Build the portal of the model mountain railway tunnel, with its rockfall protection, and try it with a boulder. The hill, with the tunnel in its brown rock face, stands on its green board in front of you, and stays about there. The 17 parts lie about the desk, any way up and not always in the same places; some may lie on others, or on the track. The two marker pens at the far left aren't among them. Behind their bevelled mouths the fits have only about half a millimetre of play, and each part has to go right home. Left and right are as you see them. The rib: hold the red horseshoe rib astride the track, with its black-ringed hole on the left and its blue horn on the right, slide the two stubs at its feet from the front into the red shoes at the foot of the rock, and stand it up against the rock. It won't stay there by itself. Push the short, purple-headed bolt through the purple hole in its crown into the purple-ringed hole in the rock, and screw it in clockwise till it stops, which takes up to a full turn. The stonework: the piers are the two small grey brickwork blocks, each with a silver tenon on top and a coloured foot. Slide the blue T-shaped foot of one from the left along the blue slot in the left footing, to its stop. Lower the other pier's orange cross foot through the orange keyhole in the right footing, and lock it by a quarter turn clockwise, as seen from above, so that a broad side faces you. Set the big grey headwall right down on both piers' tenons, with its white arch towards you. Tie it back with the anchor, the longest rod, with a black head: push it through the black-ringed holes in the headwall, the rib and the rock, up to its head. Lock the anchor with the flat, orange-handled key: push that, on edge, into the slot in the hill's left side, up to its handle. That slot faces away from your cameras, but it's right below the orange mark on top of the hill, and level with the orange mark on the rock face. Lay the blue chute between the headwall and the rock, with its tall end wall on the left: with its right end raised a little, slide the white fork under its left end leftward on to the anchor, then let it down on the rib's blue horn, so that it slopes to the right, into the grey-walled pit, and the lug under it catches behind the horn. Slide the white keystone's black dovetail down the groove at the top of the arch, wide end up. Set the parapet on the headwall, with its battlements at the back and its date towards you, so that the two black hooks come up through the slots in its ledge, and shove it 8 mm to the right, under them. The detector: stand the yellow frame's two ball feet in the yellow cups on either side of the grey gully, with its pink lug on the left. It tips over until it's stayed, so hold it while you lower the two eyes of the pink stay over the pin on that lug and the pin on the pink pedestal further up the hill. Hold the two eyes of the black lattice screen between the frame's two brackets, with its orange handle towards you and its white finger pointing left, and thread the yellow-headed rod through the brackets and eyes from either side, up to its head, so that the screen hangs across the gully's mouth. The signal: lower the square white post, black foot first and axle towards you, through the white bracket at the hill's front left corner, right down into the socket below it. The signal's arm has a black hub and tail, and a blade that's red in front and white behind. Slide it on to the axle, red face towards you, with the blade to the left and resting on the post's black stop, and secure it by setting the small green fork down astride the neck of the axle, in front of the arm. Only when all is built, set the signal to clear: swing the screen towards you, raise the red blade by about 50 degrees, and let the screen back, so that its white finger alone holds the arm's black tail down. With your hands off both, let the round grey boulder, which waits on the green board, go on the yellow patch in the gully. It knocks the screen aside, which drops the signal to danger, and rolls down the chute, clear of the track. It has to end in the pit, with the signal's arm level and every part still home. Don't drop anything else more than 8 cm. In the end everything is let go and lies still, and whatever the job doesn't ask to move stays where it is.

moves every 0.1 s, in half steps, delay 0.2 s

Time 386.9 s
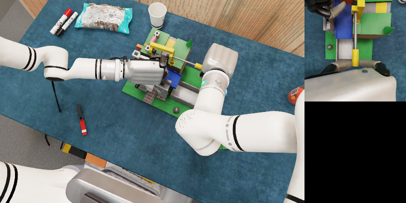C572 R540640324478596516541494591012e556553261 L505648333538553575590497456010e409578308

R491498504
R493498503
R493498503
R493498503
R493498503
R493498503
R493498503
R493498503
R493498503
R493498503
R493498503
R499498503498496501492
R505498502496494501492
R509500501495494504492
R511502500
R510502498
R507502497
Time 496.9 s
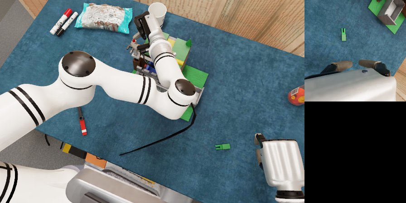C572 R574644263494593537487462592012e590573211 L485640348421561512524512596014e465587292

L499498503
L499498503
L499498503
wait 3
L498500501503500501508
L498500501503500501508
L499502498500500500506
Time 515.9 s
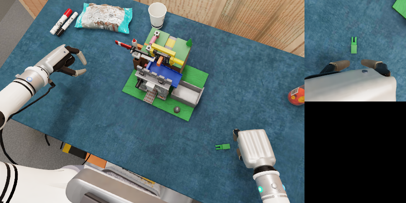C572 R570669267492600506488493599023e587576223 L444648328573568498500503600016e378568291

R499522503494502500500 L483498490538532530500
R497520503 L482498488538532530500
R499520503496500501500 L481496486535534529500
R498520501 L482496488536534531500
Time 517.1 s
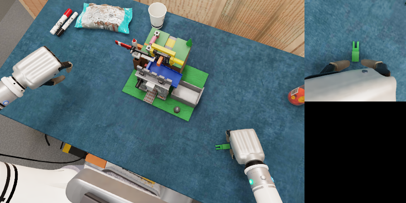C572 R569680268491600498489501599023e585581225 L428644319529593525569462562016e374567285

hold
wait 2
R500514500
R497524499
R497526497
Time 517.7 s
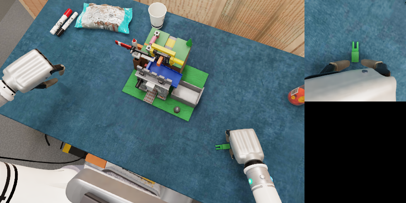C572 R569681268491600498489501599023e584582224 L426644318528593525569462562016e373566284

R498516501
R500512500
R500514500
R499516498
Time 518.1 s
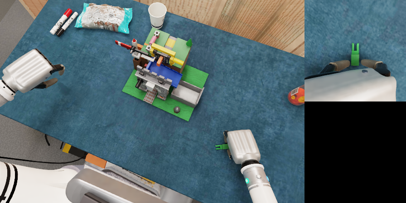C572 R568685268491600498489501599023e583586224 L426644318528593525569462562016e373566284

R497514499
R497514499
R500508500
hold
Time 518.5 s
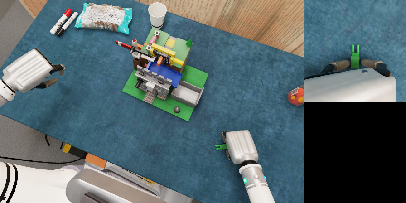C572 R568688268491600498489501599023e582588223 L426644318528593525569462562016e373566284

hold
hold
R500500500500500500472
R500500500500500500472
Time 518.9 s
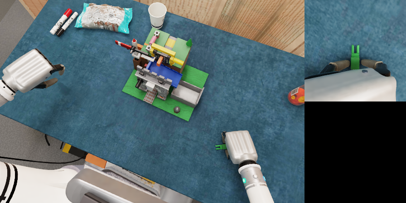C572 R568688268491600498489501599024e582588223 L426644318528593525569462562016e373566284

R500500500500500500488
R500500500500500500489
R500500500500500500489
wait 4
R500478500
R500456500
R486432514507492491490
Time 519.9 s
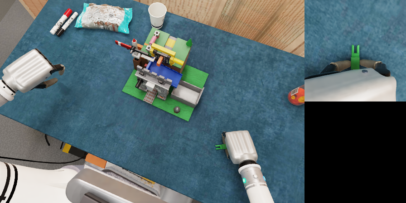C572 R568687267491600497489502599016e582586224 L426644318528593525569462562016e373566284

R473420524513486480490
R447414540520482475490
R434414555522480474490
R421418566523480476490
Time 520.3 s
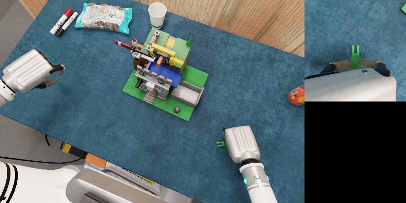C572 R564672272506600506480496598016e584580228 L426644318528593525569462562016e373566284

R422424568524482473490
R413432569522482474490
R414436571522482474490
R412438572522480474490
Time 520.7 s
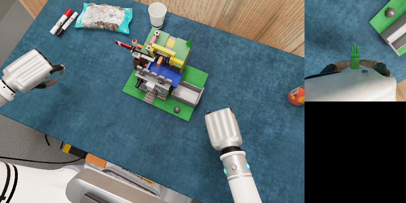C572 R548656286525594524464486592016e579579236 L426644318528593525569462562016e373566284

R412442572522480474490
R410446572522480474490e452504552
R409448573522480474490e448500549
R409452575521480472490
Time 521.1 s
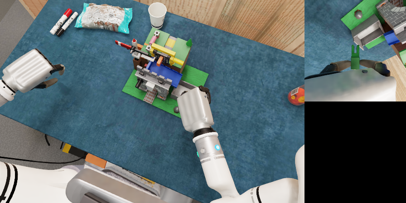C572 R530644301539581543447481583016e570580248 L426644318528593525569462562016e373566284

R409454575522478470490
R407458576522478470490
R408462578522478470490
R406468578524478469490
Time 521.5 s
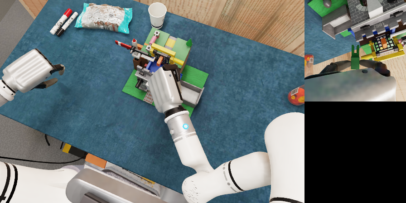C572 R512634317547563562431483570016e557578258 L426644318528593525569462562016e373566284

R406472578525478466490
R406484578526474464490
R407494580527474461490
R432522557525478464490
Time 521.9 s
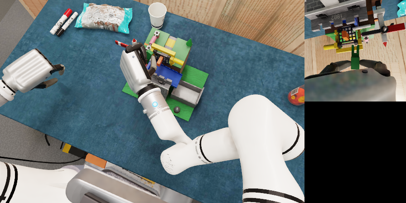C572 R493629333548538579417489555016e543577264 L426644318528593525569462562016e373566284

R451544535520480470490
R477534513510488483490
R490508502504494494490
hold
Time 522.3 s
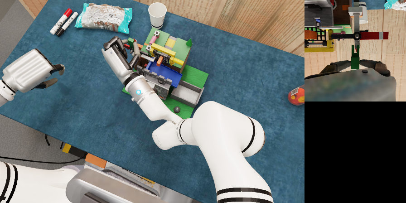C572 R483634342543518588410500544016e533582264 L426644318528593525569462562016e373566284

hold
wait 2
R500502500497502497490
R501506502493504499490
R499514503494504500490
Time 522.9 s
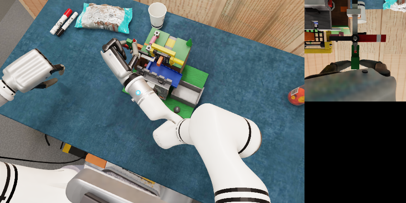C572 R483634342543518589410501543016e532583264 L426644318528593525569462562016e373566284

R498516501
R497514499
R502508499
hold
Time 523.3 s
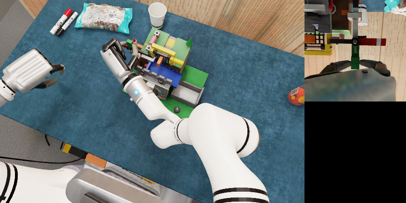C572 R482636343544520587411502545016e532583264 L426644318528593525569462562016e373566284

hold
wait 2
R499508498
R500512500
R500514500
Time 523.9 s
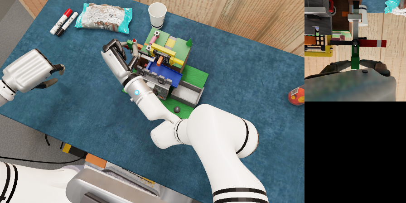C572 R483637343544520587411502545016e532584264 L426644318528593525569462562016e373566284

R500508500
hold
hold
hold
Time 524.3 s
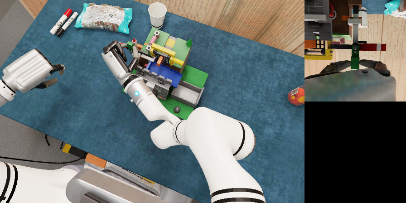C572 R483639342544520587411502545016e531585263 L426644318528593525569462562016e373566284

R500506500
R500512500
R500514500
R500508500
hold
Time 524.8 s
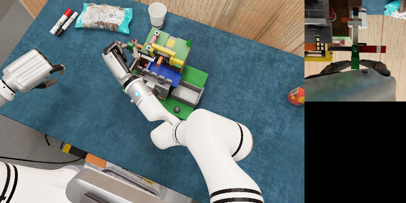C572 R483641343544520587411502545016e531587263 L426644318528593525569462562016e373566284

hold
hold
R500500500500498500519 L500500500500500500480
R500500500500498500519 L500500500500500500480
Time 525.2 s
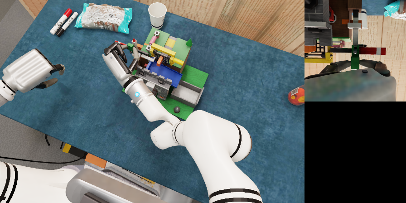C572 R483641343544520587411502545016e531587263 L426644318528593525569462562016e373566284

R500498500500500500514
R500498500500500500505
hold
hold
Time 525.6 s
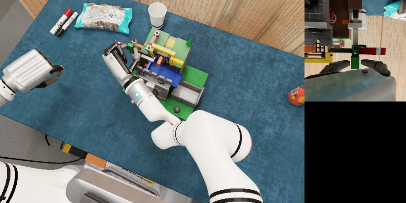C572 R483641342544520588410502544023e531587263 L426644318528593525569462562000e373567284

hold
R495498487 L511502511494500485500
R488496477 L520504524489498472500
R484494472 L539506543487496462500
R486490471 L550508555484494455500
R497494467493500505500 L559510561485492452500
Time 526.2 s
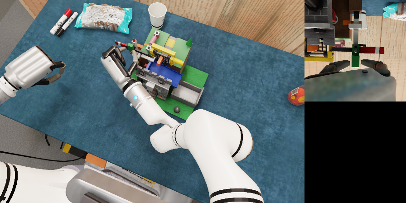C572 R481640339544520588410503544023e531586263 L430645322544588518560456566000e375572285

R511498463488500509500 L561512560485490452500
R536500466481500512500 L565514556484488450500
R554504468475500514500 L565516556483488453500
R567504473477500513500 L570518552483488453500
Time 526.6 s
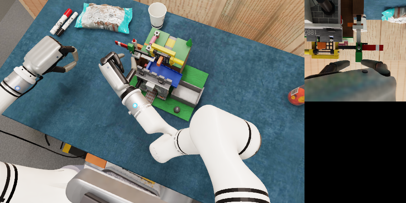C572 R483640331542530586410501543023e536582264 L442646335571569513538447576000e381586287

R569508474478498511500 L573516553483486453500
R567512484483500507500 L583520546483486453500
R561514491486500503500 L589522544484488455500
R547516499488500503500 L584524531486490465500
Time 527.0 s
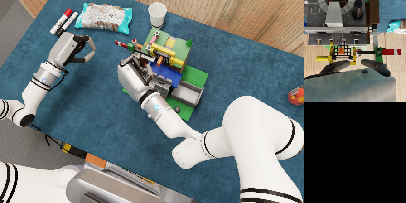C572 R496641327538547580410499544023e546575264 L456649346590542514512447584000e394602285

R537516507494500500500 L572522519490492474500
R519510505 L542512507494496485500
R509506501 L515506500
hold
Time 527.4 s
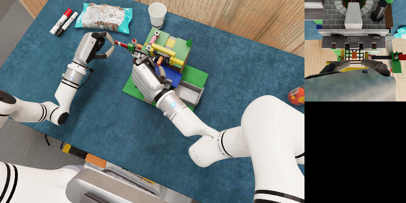C572 R504644327538552577410500544023e551573262 L470653351596525516498453588000e407613283

hold
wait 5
R504506509498500501494 L512500502
R506510515498500501494 L520500503
R509510516 L522500502
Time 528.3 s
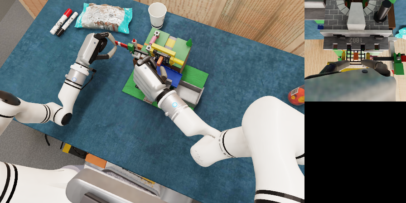C572 R504645328537552577410500543023e551573262 L470653352596525516497453588000e409614283

R503508507 L512500502
R505506507 L510500503
R504506509 L512500502
R506508510 L515500500
